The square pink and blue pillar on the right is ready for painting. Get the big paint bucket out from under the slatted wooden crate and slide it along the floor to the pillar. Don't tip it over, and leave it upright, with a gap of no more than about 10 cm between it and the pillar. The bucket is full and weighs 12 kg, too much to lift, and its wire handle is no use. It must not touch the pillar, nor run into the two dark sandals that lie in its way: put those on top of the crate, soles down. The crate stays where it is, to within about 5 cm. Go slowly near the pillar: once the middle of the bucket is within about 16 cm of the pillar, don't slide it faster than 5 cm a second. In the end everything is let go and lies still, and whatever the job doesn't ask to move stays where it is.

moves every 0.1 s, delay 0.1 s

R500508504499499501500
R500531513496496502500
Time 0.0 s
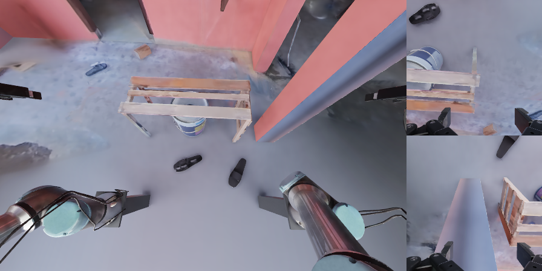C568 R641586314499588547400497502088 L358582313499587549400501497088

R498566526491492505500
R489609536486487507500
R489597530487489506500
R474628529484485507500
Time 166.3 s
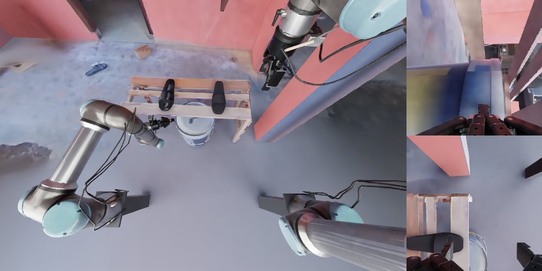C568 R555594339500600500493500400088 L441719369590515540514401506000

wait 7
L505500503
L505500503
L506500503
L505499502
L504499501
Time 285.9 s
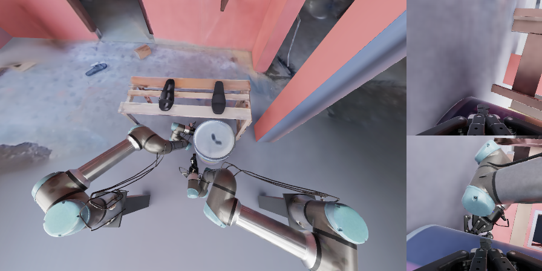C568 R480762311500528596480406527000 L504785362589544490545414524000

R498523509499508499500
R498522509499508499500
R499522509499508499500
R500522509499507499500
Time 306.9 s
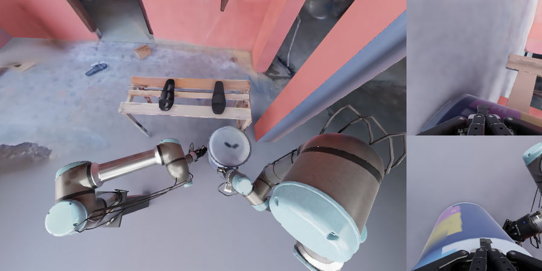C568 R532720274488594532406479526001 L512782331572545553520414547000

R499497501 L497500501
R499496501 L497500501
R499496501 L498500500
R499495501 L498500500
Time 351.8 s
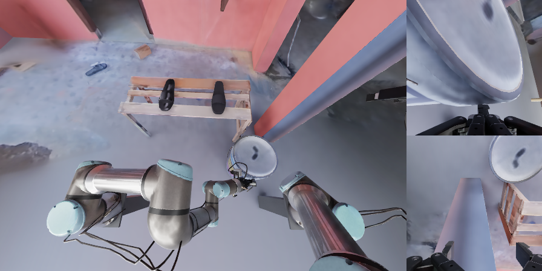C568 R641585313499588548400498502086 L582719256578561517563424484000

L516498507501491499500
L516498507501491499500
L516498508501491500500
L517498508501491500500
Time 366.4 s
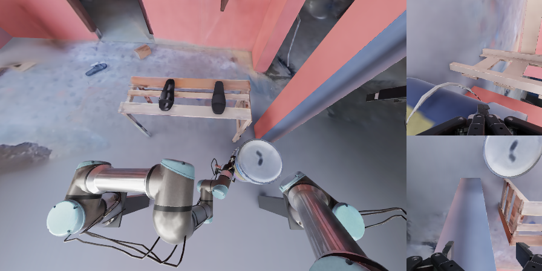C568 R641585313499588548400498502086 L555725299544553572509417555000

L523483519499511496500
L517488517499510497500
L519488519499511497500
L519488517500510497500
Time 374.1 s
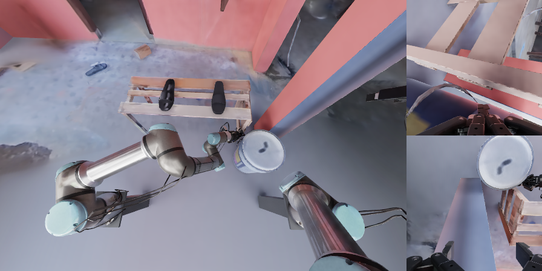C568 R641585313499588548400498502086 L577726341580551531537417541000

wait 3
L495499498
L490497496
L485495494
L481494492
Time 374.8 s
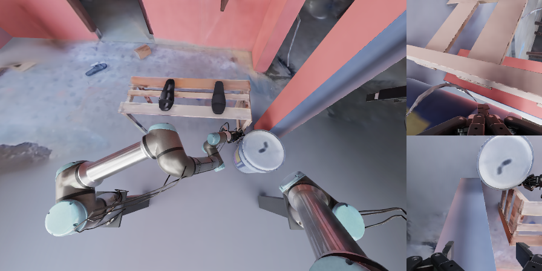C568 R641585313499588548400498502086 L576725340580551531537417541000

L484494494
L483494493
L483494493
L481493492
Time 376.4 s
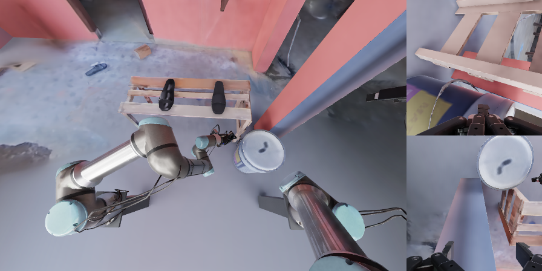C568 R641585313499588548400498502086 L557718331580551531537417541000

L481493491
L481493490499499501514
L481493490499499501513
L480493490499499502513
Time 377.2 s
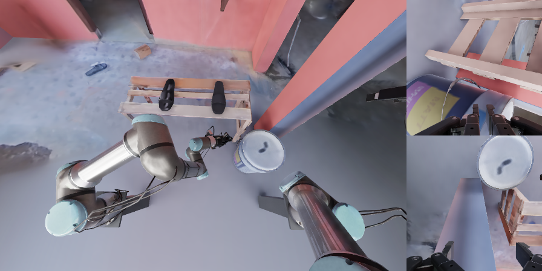C568 R641585313499588548400498502086 L548714327579553531538418542014

L481493491499498502500
L470482484498497503512
L459471478498497505512
L450457472497496506525
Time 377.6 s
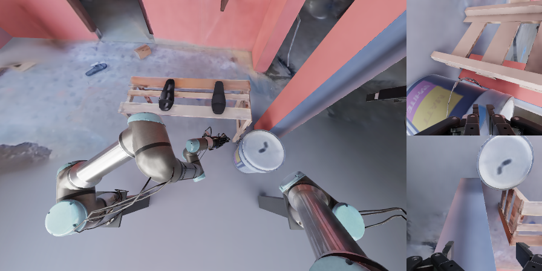C568 R641585313499588548400498502086 L543712324578554531539419543014

L444447469497496507525
L442441467496495508528
L441439467496495508525
L455453474497496506528
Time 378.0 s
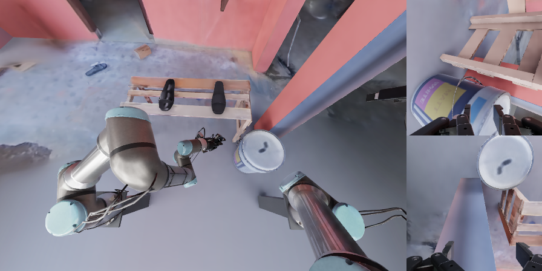C568 R641585313499588548400498502086 L530700317574559533542422546037

L454453474497496506525
L453451474497496506515
L449446471497496507525
L445441469497496508515
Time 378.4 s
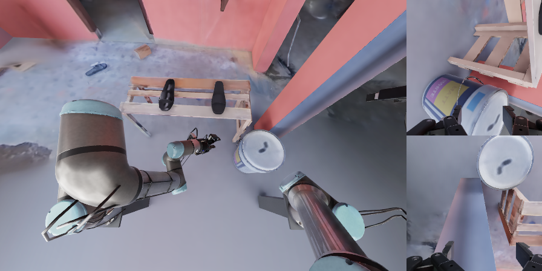C568 R641585313499588548400498502086 L518685309569564533545426550063

L443438468496496508524
L442437467496495508524
L449446471497496506514
L456454475498497504512
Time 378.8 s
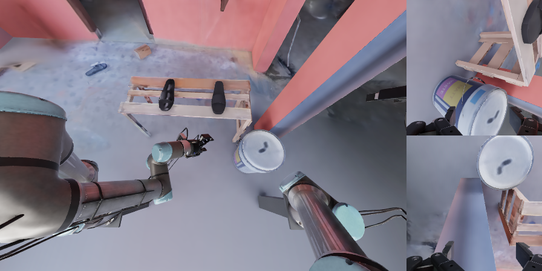C568 R641585313499588548400498502086 L506672303564569534547430554080

L469470483499498503500
L480482490
L489491495
L494497497
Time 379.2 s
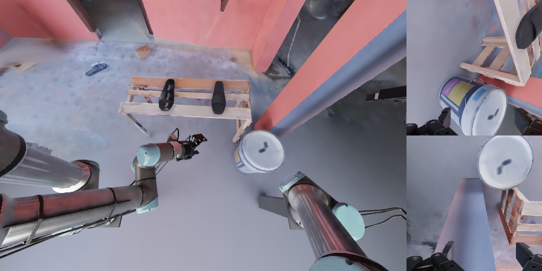C568 R641585313499588548400498502086 L498662298562571534548432555087

L497499499
L498501499
hold
hold
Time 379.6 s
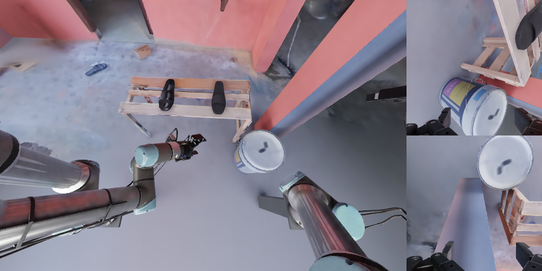C568 R641585313499588548400498502086 L497662297561571534548432555087

hold
hold
hold
hold
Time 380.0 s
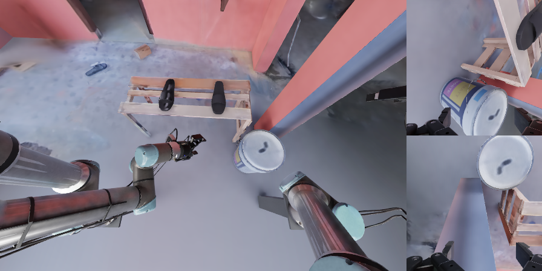C568 R641585313499588548400498502086 L497662297561571534548432556087

hold
hold
hold
hold
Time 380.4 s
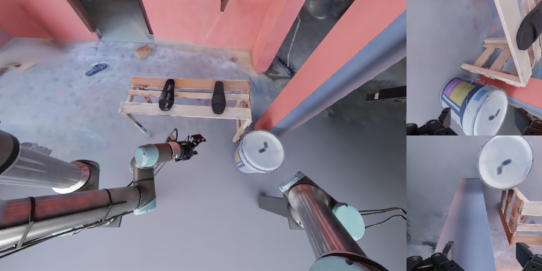C568 R641585313499588548400498502086 L497662297561571534548432556087

hold
hold
hold
hold
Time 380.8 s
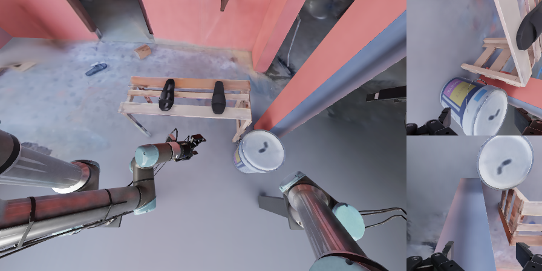C568 R641585313499588548400498502086 L497662297561571534548432556087

done
